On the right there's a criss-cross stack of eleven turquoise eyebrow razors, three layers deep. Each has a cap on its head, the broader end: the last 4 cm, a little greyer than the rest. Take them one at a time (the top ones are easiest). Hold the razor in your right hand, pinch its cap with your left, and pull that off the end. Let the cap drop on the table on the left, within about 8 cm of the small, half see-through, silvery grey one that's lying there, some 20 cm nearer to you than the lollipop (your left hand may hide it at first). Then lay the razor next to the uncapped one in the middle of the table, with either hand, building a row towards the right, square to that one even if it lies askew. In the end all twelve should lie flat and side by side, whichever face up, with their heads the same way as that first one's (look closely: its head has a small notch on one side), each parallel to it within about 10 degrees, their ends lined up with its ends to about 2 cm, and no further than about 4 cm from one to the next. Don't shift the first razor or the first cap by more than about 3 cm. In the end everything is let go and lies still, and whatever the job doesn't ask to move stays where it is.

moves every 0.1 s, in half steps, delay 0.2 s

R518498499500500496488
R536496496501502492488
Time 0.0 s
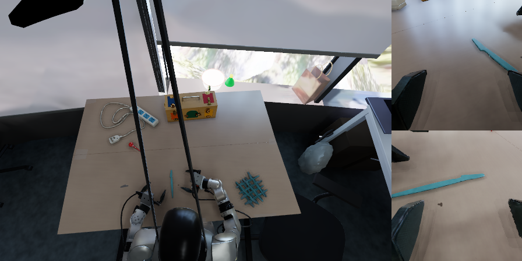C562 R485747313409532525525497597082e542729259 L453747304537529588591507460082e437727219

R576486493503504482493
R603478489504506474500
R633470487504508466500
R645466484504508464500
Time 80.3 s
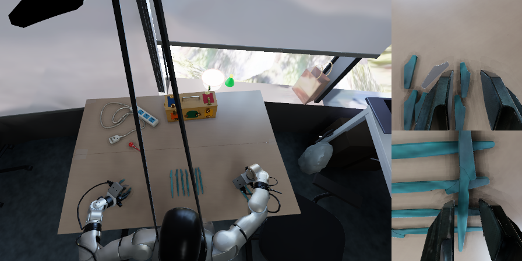C562 R568755313501600499453501588023e559694274 L415751300543570557580498441027e410698236

R504506494500500500477
R504504494498500500489
R504504496498502500492
R504504496498502498492
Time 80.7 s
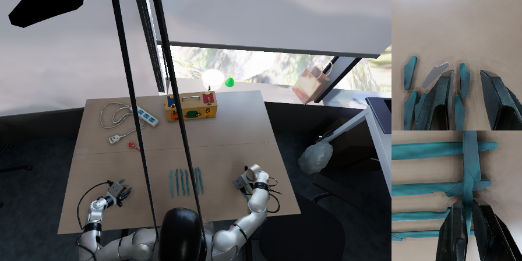C562 R568755313500600499452501588009e559695274 L415751300543570557580498441027e410698236

R500504496500500500492
R500490496 L502486500
R498476496 L504472500500502500500
R480448495496504504492 L540460501504514498500
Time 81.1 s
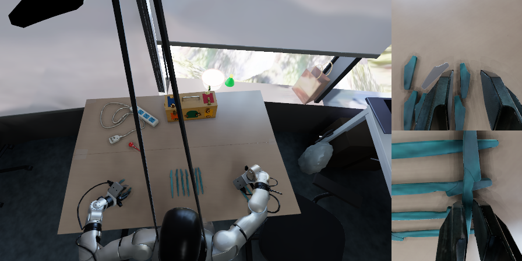C562 R568755313500600500453500588009e559694274 L415750300543570557581498441027e410697236

R460424499499510508492 L577452505510526495500
R409436490497520518492 L621458504513538491500
R370460481494530524492 L643466504517544489500
R344476475492536531492 L656474501515548485500
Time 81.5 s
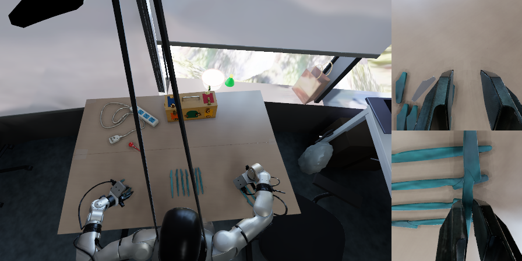C562 R566747311499600497457502590009e563690270 L423745300549568554575498434027e410694235

R342476473494538530492 L660480495513550485500
R346476472496540530492 L660484489509550483500
R348476474498540530492 L657488485507550481500
R364480475500536526492 L655494481501548482500e511556575
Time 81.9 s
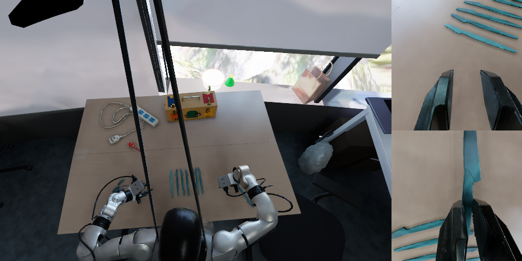C562 R541744306483598493477503597009e564687268 L450738302569558544552503415027e410695241

R380480478502532524492 L651502478495548484500
R415482486503524518492 L636514473491546489500
R441484492503516512492 L618516474494542494500
R470488500502508506492 L583518480494530498500
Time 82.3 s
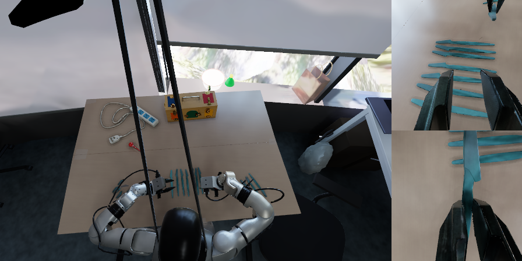C562 R517742300466594497500503600009e562688271 L482731303588542522522505403027e413705257

R484490503 L555514488496522500500
R492490507 L526512492498512502500
R492490507504498504492 L514506495500506502500
R492490507504498504492 L506504496
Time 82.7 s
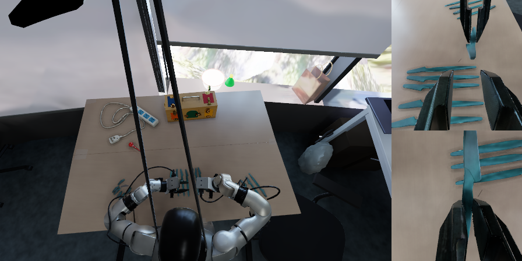C562 R514741299465594498504504600009e561689273 L493733301591540509509502400027e418713265

R492490507506498504492 L506500496
R494492504 L506498496
R496494502 L506498496
L504498498
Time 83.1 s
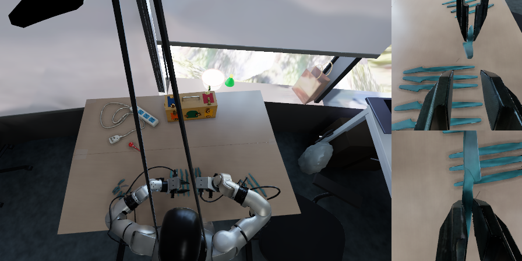C562 R513741300464593499503502600009e561689273 L494734301591541508508501400027e419713266

L504498498
hold
hold
hold
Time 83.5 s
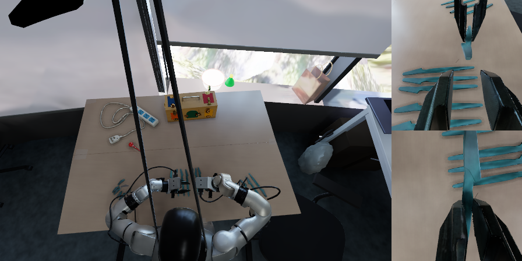C562 R513740300463593500503501600009e561689273 L494734300591541507507502400027e419713266

hold
L510502499500498504500
L520504501503498508500
L534510500503496512500
L540518499503496514500
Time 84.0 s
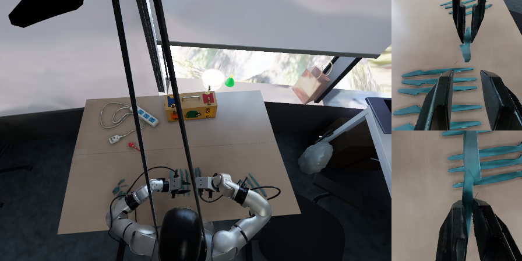C562 R513740300463593500503501600009e561689273 L495733300591542507507503400027e420714267

L534520500501496510500
L524520502499496508500
L514518503
L510514505
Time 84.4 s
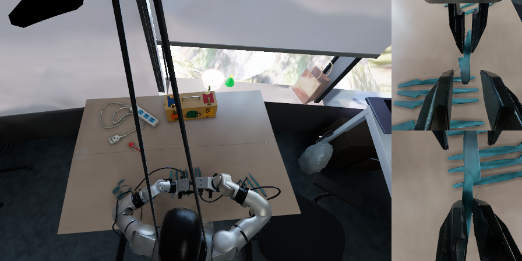C562 R513740300463593500503501600009e561689273 L502735300588546509508505400027e424716272

L502510504500498502472
L500504504500498502472
L498502502500500500486
L500502502500500500490
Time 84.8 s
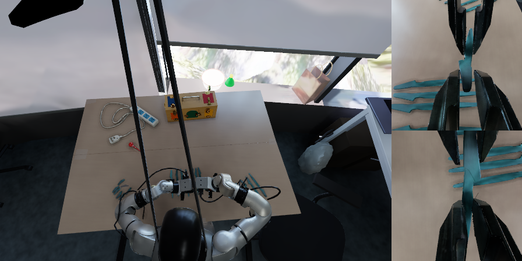C562 R513740300463593500503501600009e561689273 L504737300587548510509505401012e426717273

L500502502500500500490
L498502500500500500490
L492498501
L486494501
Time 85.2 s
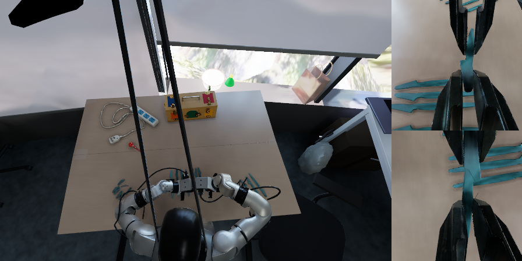C562 R513740300463593500503501600009e561689273 L504737301587548510509505401010e426717273

L470484500
L456476501
L448470502
L448466500
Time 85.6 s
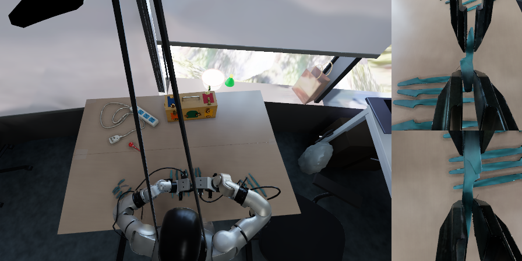C562 R513740300463593500503501600009e561689273 L501735301587548510508506401010e424715272

R500502504496512502492 L454468499
R503502510492522505492 L460466501
R503502520485548513492 L434478509500490500490
R506502528479568517492 L405488515498478504490
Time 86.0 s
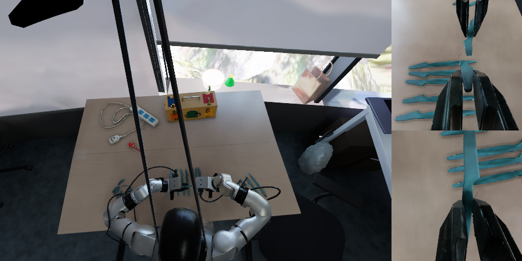C562 R513740301463593501507502600009e561690273 L492731301587549510509505401010e417709266

R506504536471588522492 L376502527499464508490
R509500541468598524492 L364506535501456508490
R511500543458602529492 L357510544501452508490e484458435
R513498543452600531492 L355508550503450508490e492482448
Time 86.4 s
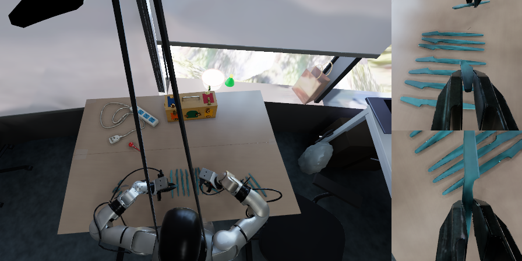C562 R515742307455589509553519582009e559696273 L469735302579557523528499404010e411700255

R507508542446588538492 L351508554503450510490
R503520540445578544492 L343516551499450514490
R494540528464550531492e481510513 L343522547495448514490
R483550515481526517492e486510507 L338530539491446513490
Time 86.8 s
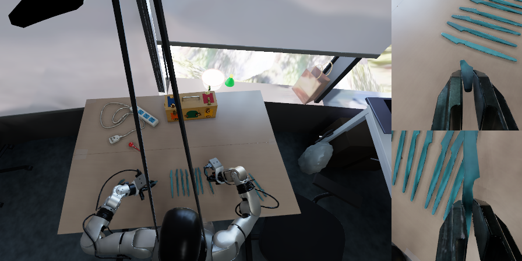C562 R516744314446583511580546538009e556703275 L447739307568561540552499415010e409696247

R478542507497508508492 L354536532489452511490
R480530505 L367546523487458509490
R486516501 L412552508488472505490
R492506501 L446552498490484505490
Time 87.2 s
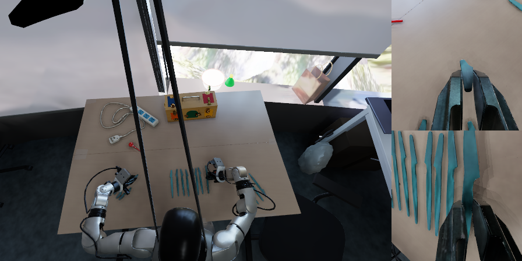C562 R515752317440579511579558517009e553705277 L423743315550566555574500433010e410698247

R494502500502498500514 L475534492494494504490
R494502498502498500510 L484514495496496504490
R494500498500498500506 L490504495
R492496499 L492502497
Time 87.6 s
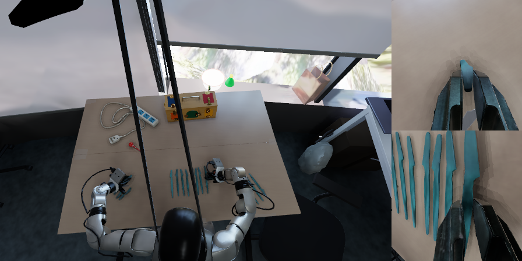C562 R514753317439579512579558517015e552705277 L415751316544570557580498440010e411703250

R496482498 L492500499
R498470498 L492498499
R534456492507496491500 L494498498
R569452485515494483500 L494498500
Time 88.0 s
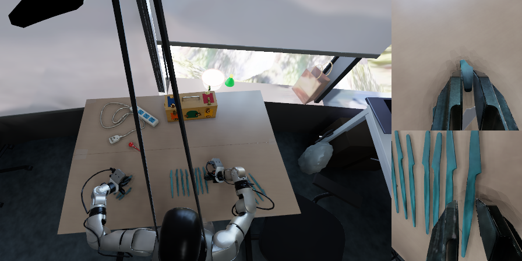C562 R514753317440579511580558517018e553705276 L414751315544570556580498440010e411703250

R609462475522488474506 L496496502
R626476467524484470506 L498496502
R644486466530484466500e561442424
R642490466532482466500
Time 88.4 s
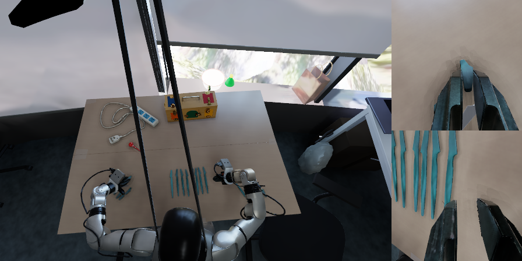C562 R529746314449584516585547524021e561699270 L414751315543571556580498440010e411703250

R642492468534478468500
R640492472536476469500
R633490479534478472500
R621488484534480474500
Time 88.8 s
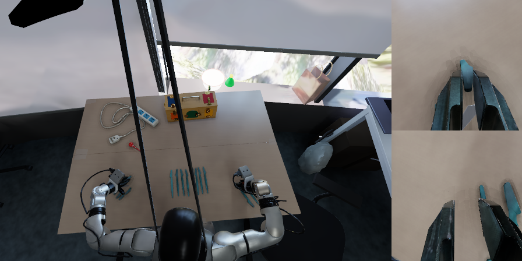C562 R556745306465589528590524537023e570690256 L414751315543571556580498441010e411702250

R592486492527486480500
R568488495519490485500
R538490499511494491500
R526494496506498494500
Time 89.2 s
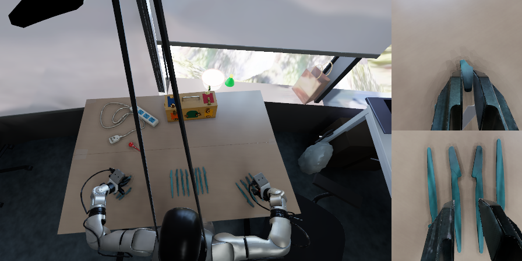C562 R574744303472588540587506549023e571685247 L414751315543571556580498440010e411702250

R516494497
R516496497
R516496495
R514496497
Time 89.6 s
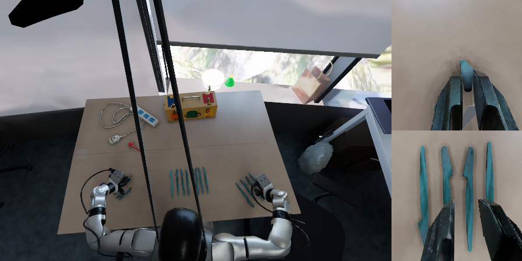C562 R576744303472586542586503551023e571685247 L414751315543571556580498440010e411702250

R508498497
R506498500
R504498500
hold
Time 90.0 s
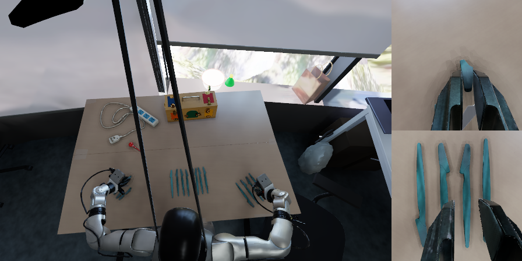C562 R578743303474587542586501551023e571685247 L414751315543571556580498440010e411702250

hold
hold
R504518498 L500500500500500500518
R506534496 L500500502500500500518
R506554498 L500500502500500500514
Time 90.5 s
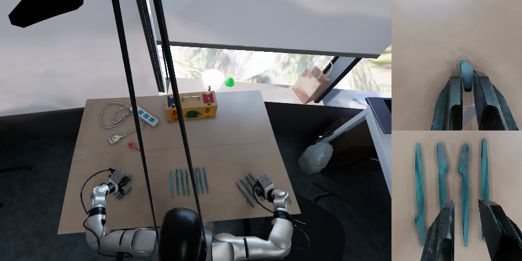C562 R578744303474587542586501550023e571685247 L414751315543571556580498440012e411702250

R506566498
R506556500
R506542498
R504522498
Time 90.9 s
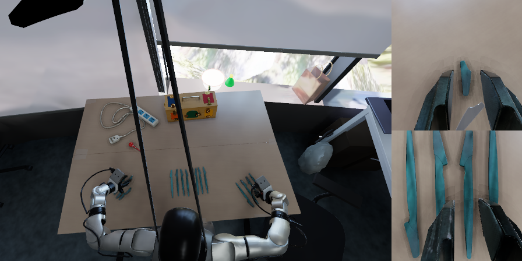C562 R578752302473586542586502551023e571691248 L414751315543570556580498440027e411702250

R500514498
R496510496496498500477
R496510496496498500477
R498512496496500500489
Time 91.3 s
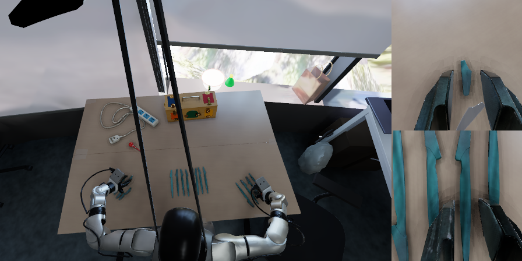C562 R579755303474586543586501551017e571693249 L414751315543570556580498441027e411702250

R496510494496500500492
R496510494496500500492
R496510494496500500492
R498494494 L502486498
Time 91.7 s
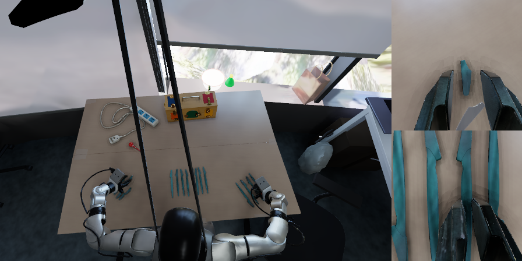C562 R579755303473586543586501551009e571693249 L414751315543571556580498441027e410702250

R498478496 L504470498500502500500
R462456495500486502492 L542458493504516498500
R428436501504470504492 L580448495508530495500
R376442504507448508492 L625458487507546491500
R346462505507436510492 L647462484509556489500
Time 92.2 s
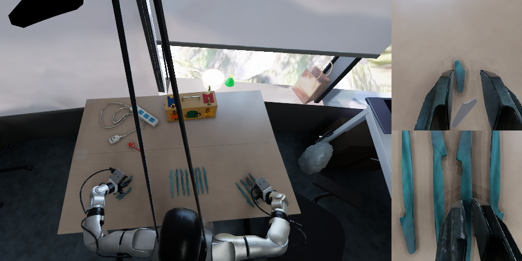C562 R578751301474588540584501555009e571690248 L417748313545572553577498436027e410699249

R334472501507430510492 L657472477507560489500
R338476499507428508492 L656478471503560492500
R339478497506428506492 L654486467502560494500
R339480495504428506492 L654494461498560494500
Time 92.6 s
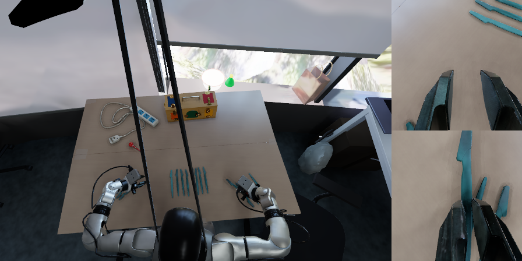C562 R553745301456585529559503581009e571685248 L442741311565565539552498415027e410697251

R357484492502434504492 L653498455496560494500
R375488491500442504492 L649500454494560496500
R413492492500458500492 L633502457494556498500
R439492494500470500492 L620504464494550500500
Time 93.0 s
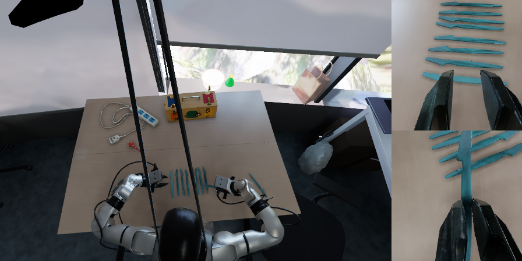C562 R525741301443582511521501598009e569692257 L470736308579560515518500402027e414703261

R472494496500484500492 L582506470494536502500
R484494497502492502492 L555506480496524502500
R494494500 L525506488498512502500
R492494501 L514500495500506500500
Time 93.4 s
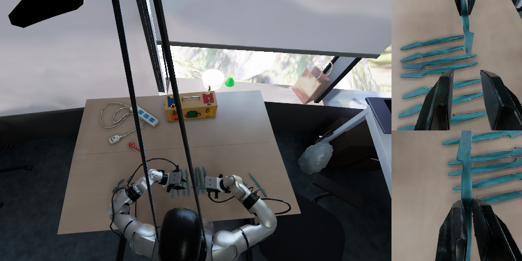C562 R516741300442581501505502600009e566695263 L490735303580559491490498400027e422710274

R494492500 L506498496
R492492501 L506496498
R494492500 L508496497
R496494502 L508494497
